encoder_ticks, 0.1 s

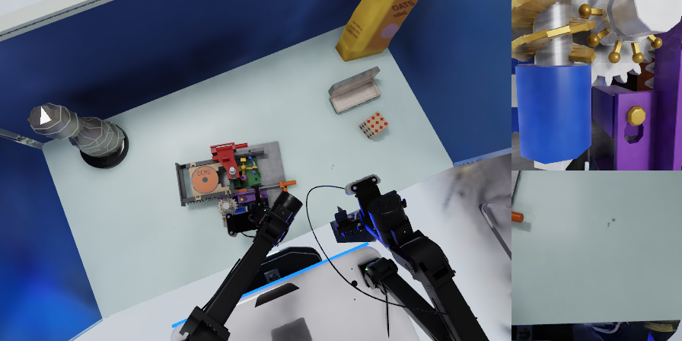R joints 9 55 61 -68 4 8, 221 -282 196, 47 -1 -88, -2 -100 0, 86. L joints -55 129 107 -64 -25 -137, 310 -38 49, 37 17 -91, 92 -20 33, 12. Camera 284 -35 968, 14 -6 -99, -37 -93 0
2149,2675,2738,1278,2094,2144,86,1417,3515,3267,1324,1764,492,12

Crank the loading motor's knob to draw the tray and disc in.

2149,2675,2738,1278,2094,2144,87,1424,3512,3305,1313,1735,494,0
